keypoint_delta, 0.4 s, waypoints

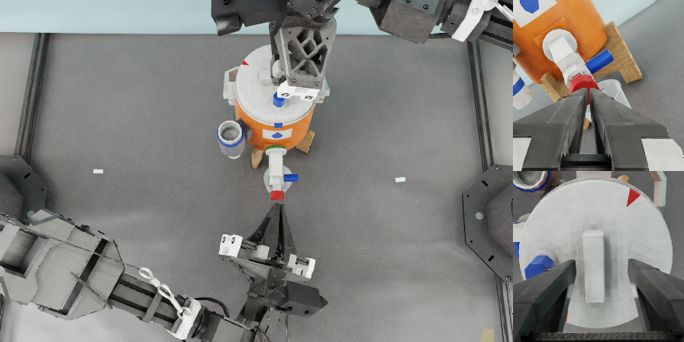R 29 566 313, -28 96 -1, -2 0 100, 35. L 35 723 144, 24 -2 97, 82 54 -19, 0. Camera 810, 0 96 28, 100 0 0

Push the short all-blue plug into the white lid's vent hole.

R497507497506502502505503493 L500497499500500500500500500
